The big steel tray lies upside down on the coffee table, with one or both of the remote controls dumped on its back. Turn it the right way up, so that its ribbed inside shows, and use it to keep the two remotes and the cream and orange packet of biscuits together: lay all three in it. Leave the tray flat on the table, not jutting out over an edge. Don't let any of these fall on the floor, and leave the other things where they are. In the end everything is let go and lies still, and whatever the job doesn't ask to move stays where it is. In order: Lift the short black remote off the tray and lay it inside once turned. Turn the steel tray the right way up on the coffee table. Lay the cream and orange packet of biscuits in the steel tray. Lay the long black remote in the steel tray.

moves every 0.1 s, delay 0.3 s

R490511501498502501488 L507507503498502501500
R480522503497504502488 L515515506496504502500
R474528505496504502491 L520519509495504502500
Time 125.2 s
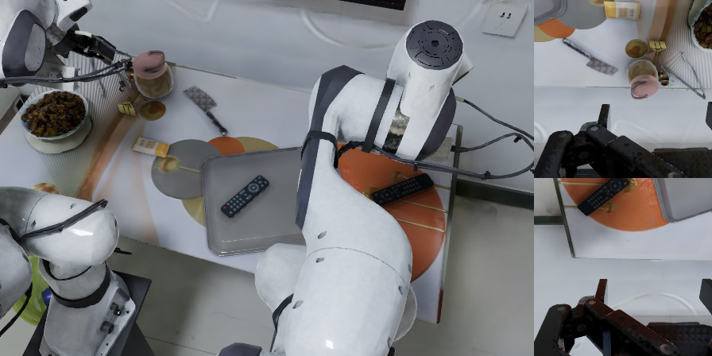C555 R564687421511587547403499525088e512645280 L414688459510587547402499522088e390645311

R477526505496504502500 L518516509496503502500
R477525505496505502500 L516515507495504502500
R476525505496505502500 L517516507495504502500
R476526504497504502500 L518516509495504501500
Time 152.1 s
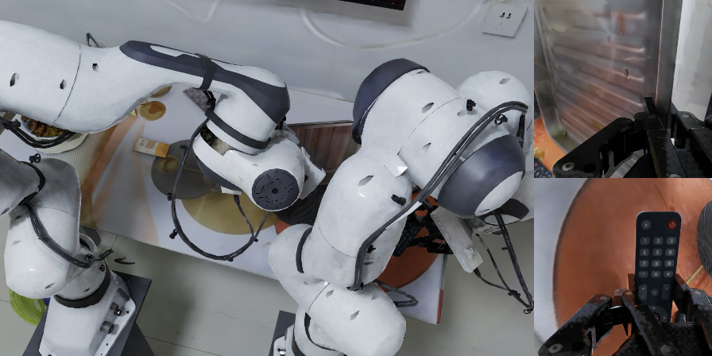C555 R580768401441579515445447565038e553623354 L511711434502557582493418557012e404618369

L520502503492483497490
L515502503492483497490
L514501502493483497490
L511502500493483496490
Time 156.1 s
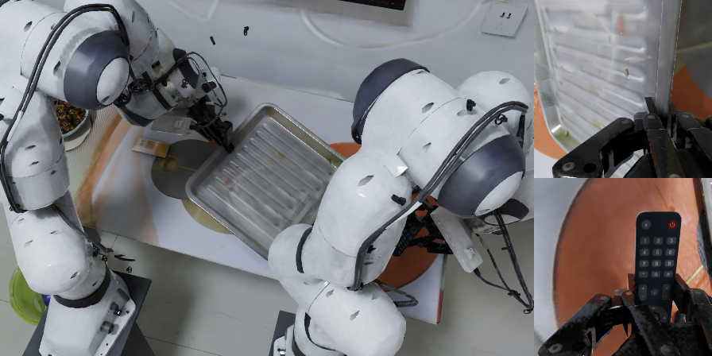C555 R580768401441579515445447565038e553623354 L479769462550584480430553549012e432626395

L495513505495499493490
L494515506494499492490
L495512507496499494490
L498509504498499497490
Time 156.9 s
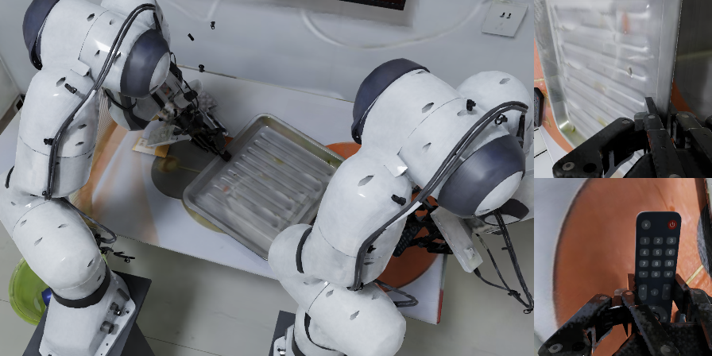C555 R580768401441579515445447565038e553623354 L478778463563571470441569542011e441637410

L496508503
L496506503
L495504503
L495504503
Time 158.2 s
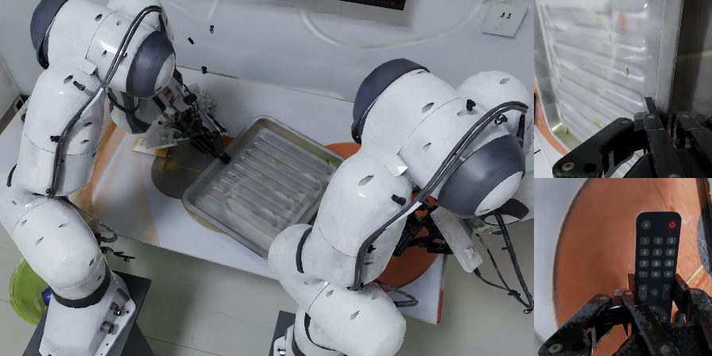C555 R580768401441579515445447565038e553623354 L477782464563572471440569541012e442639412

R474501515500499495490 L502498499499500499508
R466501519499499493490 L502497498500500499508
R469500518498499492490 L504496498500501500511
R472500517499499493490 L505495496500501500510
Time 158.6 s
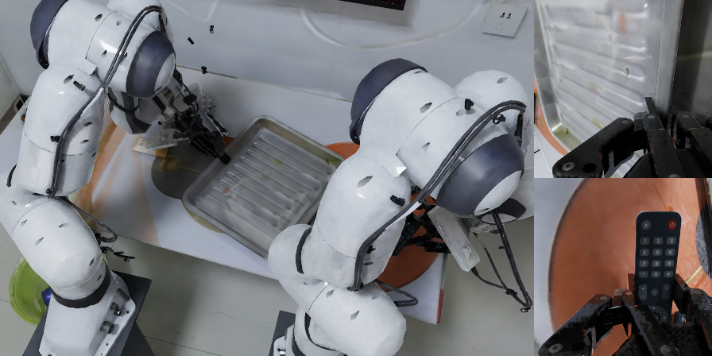C555 R577768402442580514444448564038e551622354 L477782464563572471440569541015e442638412

R471500517499499493490 L505494496500501500508
R470500517499500493490 L497490499
R471500517499500493490 L491486502
R471501518499499494490 L488484504
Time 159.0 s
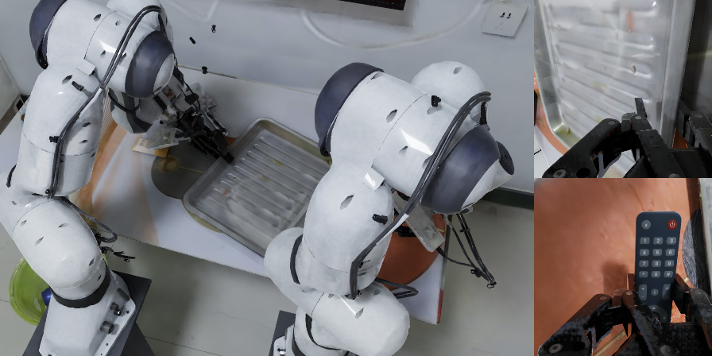C555 R564768410451586511437456564038e541620352 L478781464563572471440569541030e441638411

R471501518499499494490 L485480505
R471500518499499493490 L481476506
R471500517499499493490 L478473507
R470500517499499493490 L480483504502505500540
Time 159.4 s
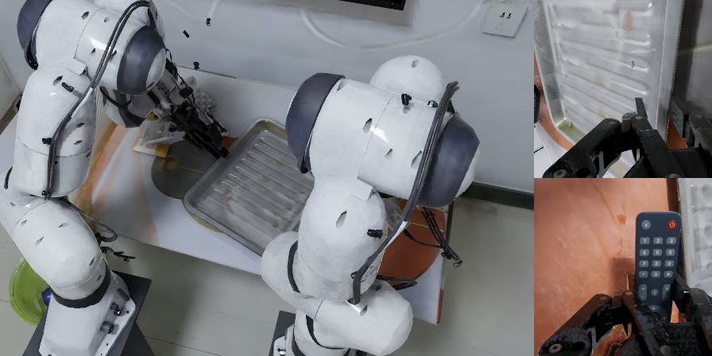C555 R552768417459591509432463563038e534619350 L474776465563572471440569541030e438635410

R471501517499499494490 L485493501504509502540
R472501517499499494490 L488497501505510503540
R472501518499499493490 L487497502506511503535
R472501519499500493490 L486497501506511502526
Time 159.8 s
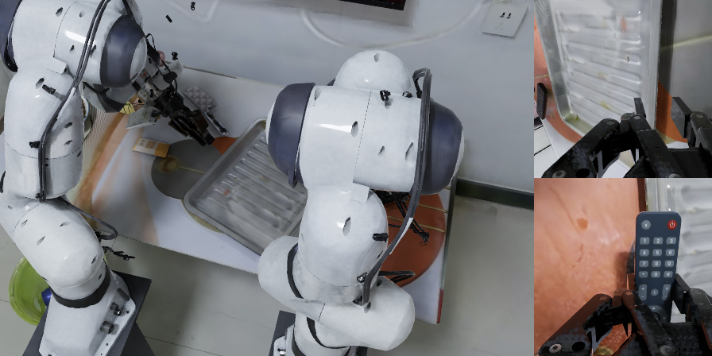C555 R539768425468594507427471562038e530618350 L465768469561573470441567545036e432631408

R471501518499499493490 L487499500505511502516
R472501518499499493490 L488499500506511503507
R472501518498499493490 L487498501506511503500
R471501518498499493490 L488497500506510503500
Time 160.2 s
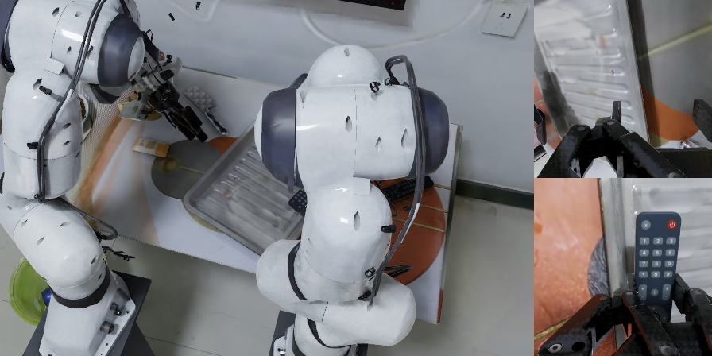C555 R527768432477597505424479561038e527619353 L460768470553578468447560560072e431631407

R472501519499499493490 L487499500505510503500
R472501519499499493490 L487499500506511503500
R472501518499499494490 L488499500506511502500
R480514513498499493490 L485498501507512503500
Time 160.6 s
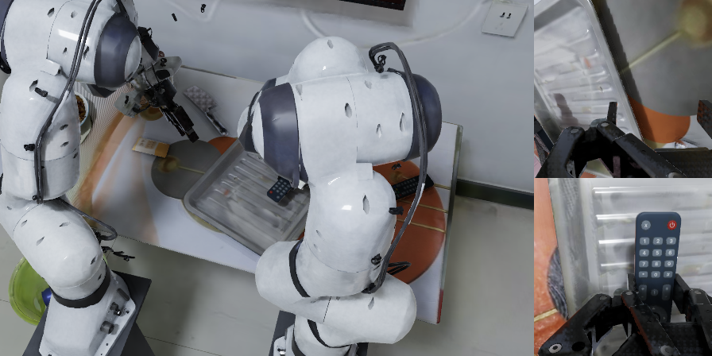C555 R514768439487599503421488560038e527620358 L454768471544584468454552572075e430630406

R488528509498499491490 L482499501507514504500
R495525506499499494490 L488499500505510503500
R498520506 L488499499505510502500
R502519502 L483499500508514503500
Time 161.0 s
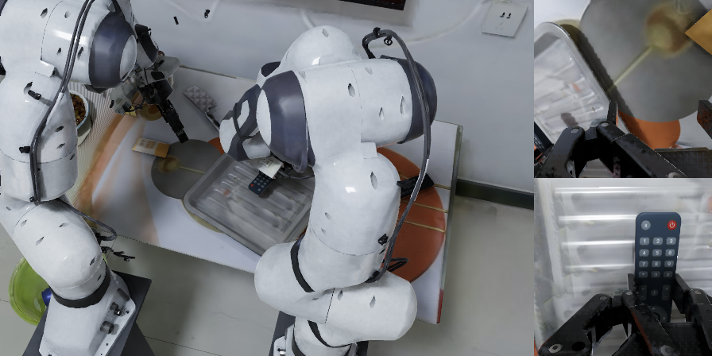C555 R504772445497600500419497558038e528623366 L448768473534589470466542584075e429629404

R500520500 L480498501509515504500
R499513501 L481498501508516504500
R501500503 L481500501508516505500
L482501502509515505500
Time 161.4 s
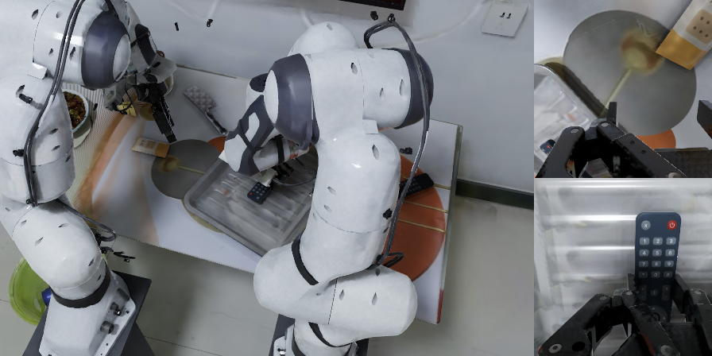C555 R503781446500600500418500558038e530627377 L442768474525593474480531593075e427627402

L484504500509515504500
L484508499508516504500
L486511500508515504500
L491510500507512503500
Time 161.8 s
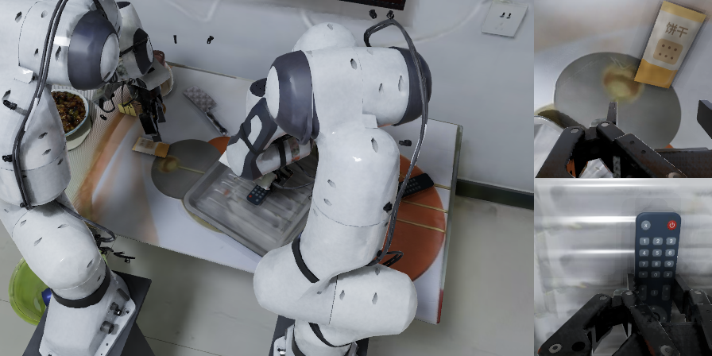C555 R503783446500600500418500558038e530629379 L434768476513598483501517599075e424625399

L493509499505510503500
L497505499502505502500
L497505499502504501500
L497505499503505501500
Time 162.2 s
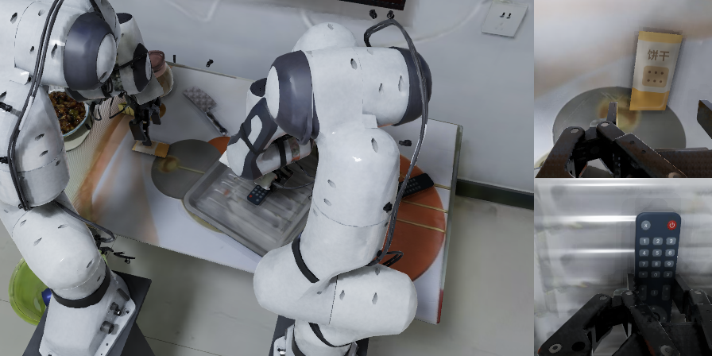C555 R503783446500600500418500558038e530629379 L428772477505600492520507598075e424625398

L495507498503506502500
L496507498503506502500
L496507500503506502500
L497506499502505501500
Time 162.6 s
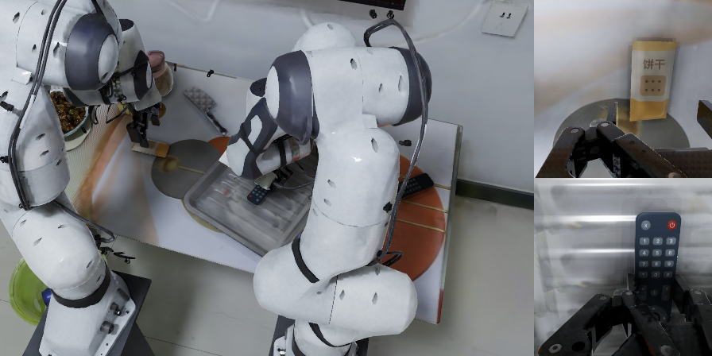C555 R503783446500600500418500558038e530629379 L427774478502600497527503596075e424625399

L498503498
hold
hold
hold
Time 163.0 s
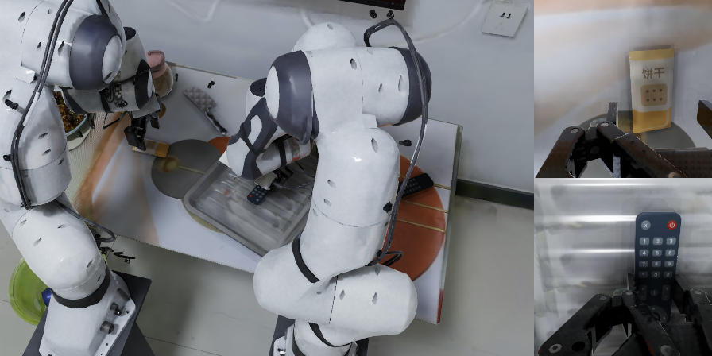C555 R503783446500600500418500558038e530629379 L426776478500600500534500594075e426626399

R500499500500500500518 L498514500499498500500
R500498500500500500518 L495527501499496500500
R502484500500501500538 L496525503
R503470499500501500532 L501512502
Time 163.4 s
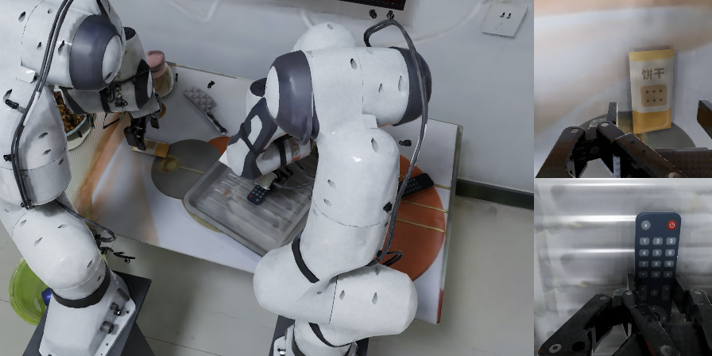C555 R503783446500600500418500558038e530628379 L425776478500600500533500594075e426626400

R504464497500500500523 L503501501
R515475495500502501513 L499502499500500499460
R526486496499505501500 L500502499500500499460
R532489498499506501500 L500501500500500500460
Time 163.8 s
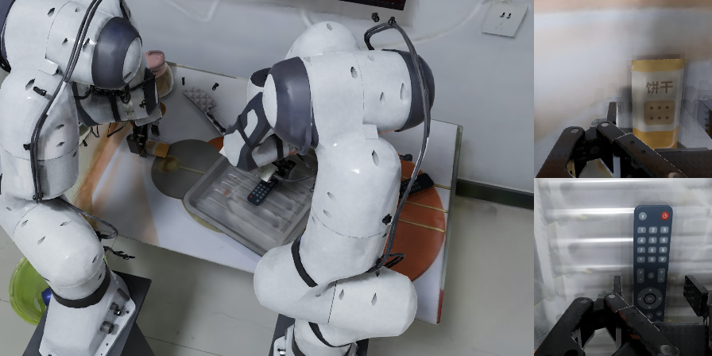C555 R505774447501600501419500559067e529625373 L425784478500600500531500595075e431630406

R530492498500505500500 L499500500500501500460
R531497497500505500500 L499500500500501500460
R536501496500506500500 L499500500500500500460
R520501500500503501500 L500501499500500501464
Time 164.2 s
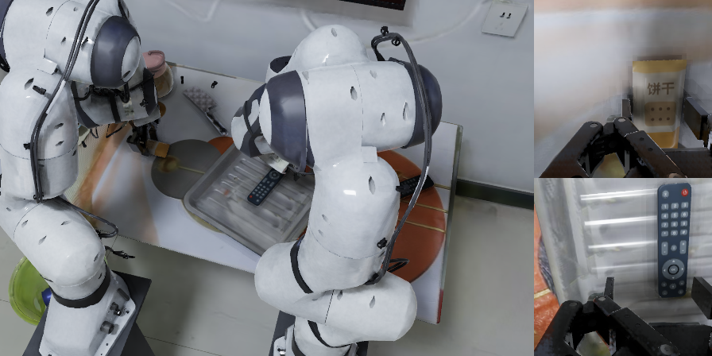C555 R515767446501600500423500564075e529622363 L424784478501600500531500595049e430630406

R519500499500503501500 L500501499500500501464
R525500498500505501500 L500501499500500500464
R539501497500506500500
R522501498500503500500
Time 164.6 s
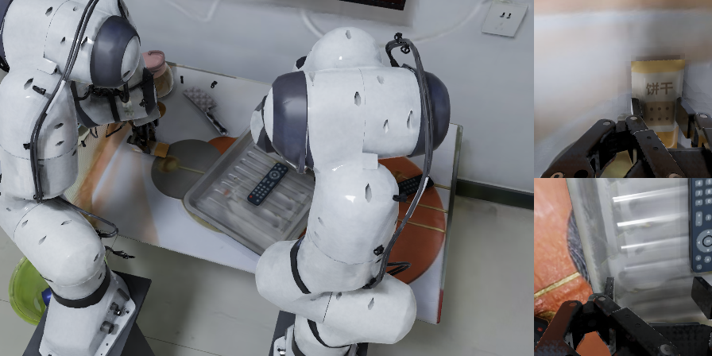C555 R527767445501600500429501570075e531621361 L424784478500600500531500595036e430630406

R517501498501503500500 L500485499
R524501498501505500500 L500470499
R537501497500506501500 L501459500
R523501499 L499473499
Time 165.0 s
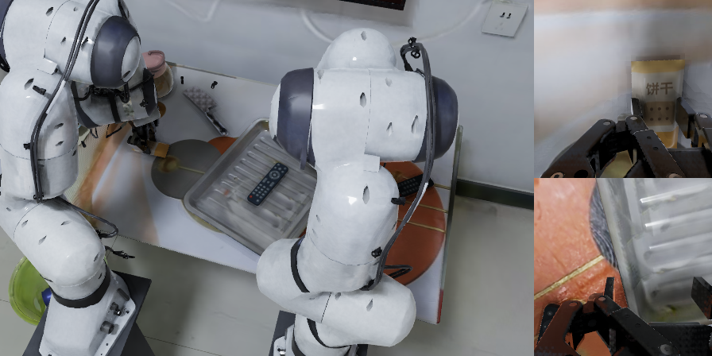C555 R538767444501600500433501574075e532621361 L424784478500600500531500595036e429629405

R520501500500503501500 L499491500
R526501499500505500500
R538501498500506500500 L501500502
R522502500 L500499502
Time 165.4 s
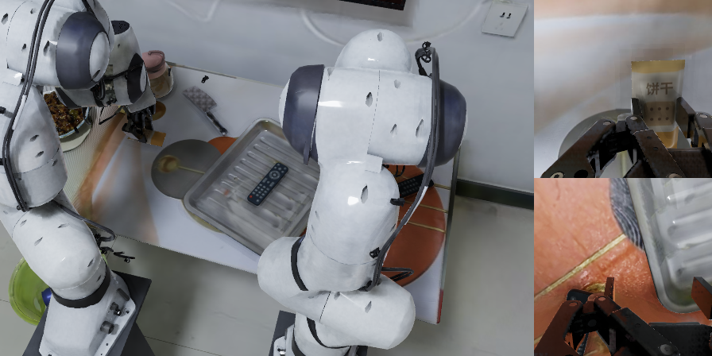C555 R549766444500600500438500579075e535621361 L424772478501600500531500595036e422624397

R519502500500503500500 L500499502
R526501499500505500500
R539501498500506500500
R523502499
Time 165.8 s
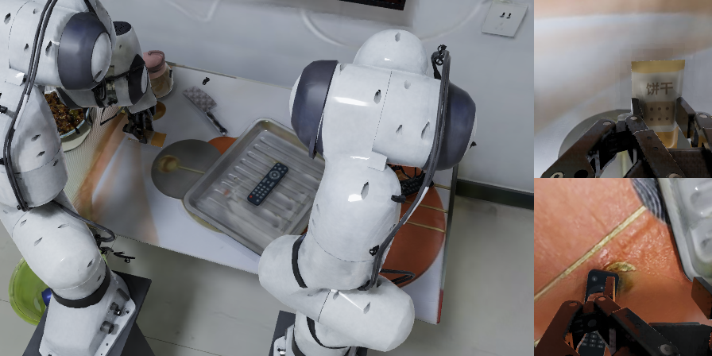C555 R561766443500600500444500583075e538621362 L424773478500600500531500595036e422624397

R519503500500503500500
R525503499500505500500
R535504498500505500500
R522505499
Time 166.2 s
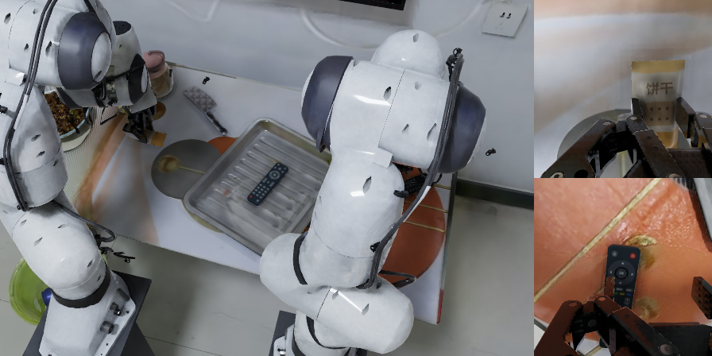C555 R572767442501600500450500587075e541622363 L424773478501600500531500595036e422624397

R510509501500502501500
R508512500500503500500
R512514500500503500500
R510511500500502500500
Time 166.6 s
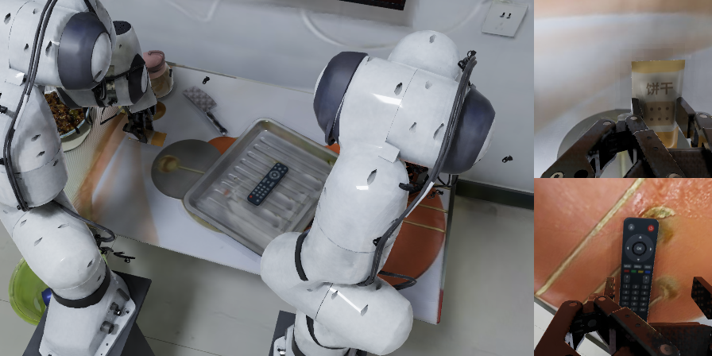C555 R582768442501600500455500590075e545624365 L424773478501600500531500595036e422624397

R507507501
R506507500500502500500
R505508500
R506507500
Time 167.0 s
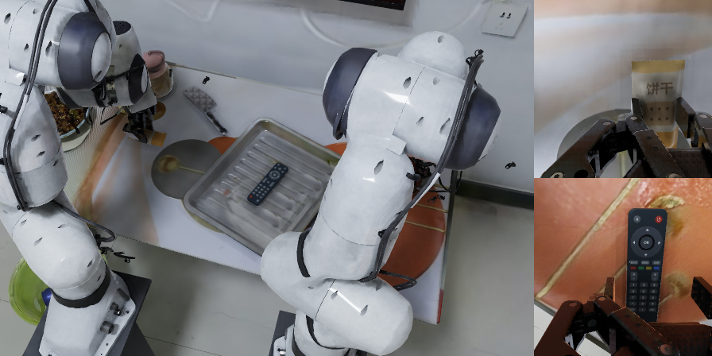C555 R586772442500600500459500591075e548625368 L424773478501600500531500595036e422624397

R506506501501501500500
R505506500
R502505500
R500502501
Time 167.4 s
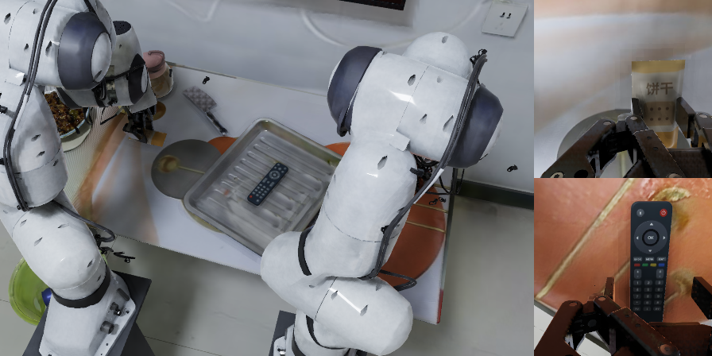C555 R588774441501600500461501592075e549626370 L424773478501600500531500595036e422624397

hold
hold
hold
hold
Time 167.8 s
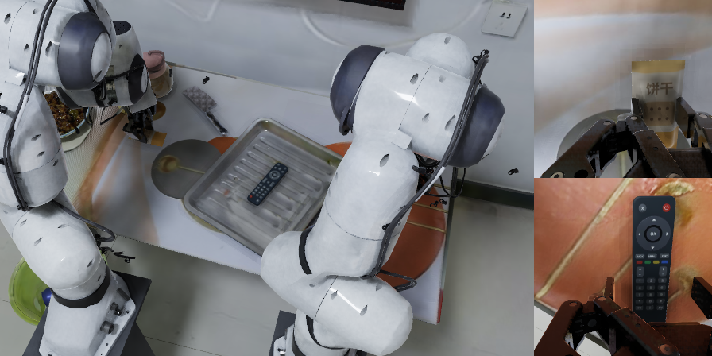C555 R589775442501600500461500592075e551627371 L424773478501600500531500595036e422624397

R500513500 L514499495500493500490
R500526501 L528499490500486500490
R500523502 L527499490500490501490
R502511502 L523500492500489501490
R501501501 L524499491500484500490
R501503499 L523499491500490500490
